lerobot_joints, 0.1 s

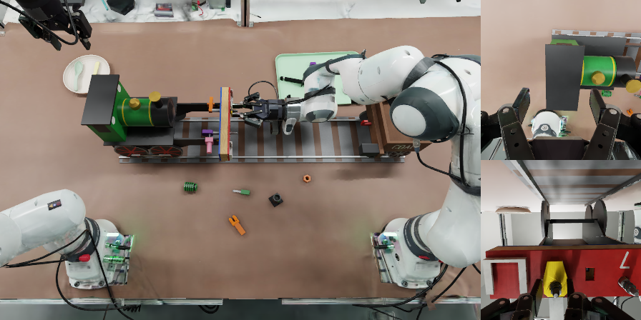R joints 30 40 5 -114 121 104 18, 431 45 152, -2 100 3, -100 -2 -2, 29. L joints 24 -23 -28 -114 -10 95 -3, 445 457 456, -1 1 -100, 3 -100 -1, 70. Camera -92 21 1039, 35 1 -94, 0 -100 -1
{"right_j1.pos": 30.4, "right_j2.pos": 40.3, "right_j3.pos": 5.0, "right_j4.pos": -114.3, "right_j5.pos": 120.9, "right_j6.pos": 103.8, "right_j7.pos": 18.2, "right_grip.pos": 34, "left_j1.pos": 24.1, "left_j2.pos": -23.1, "left_j3.pos": -28.4, "left_j4.pos": -114.2, "left_j5.pos": -9.7, "left_j6.pos": 94.8, "left_j7.pos": -2.5, "left_grip.pos": 82}

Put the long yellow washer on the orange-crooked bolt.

{"right_j1.pos": 31.0, "right_j2.pos": 40.7, "right_j3.pos": 5.4, "right_j4.pos": -113.3, "right_j5.pos": 121.5, "right_j6.pos": 105.0, "right_j7.pos": 18.8, "right_grip.pos": 0, "left_j1.pos": 24.1, "left_j2.pos": -23.1, "left_j3.pos": -28.4, "left_j4.pos": -114.2, "left_j5.pos": -9.7, "left_j6.pos": 94.8, "left_j7.pos": -2.5, "left_grip.pos": 81}
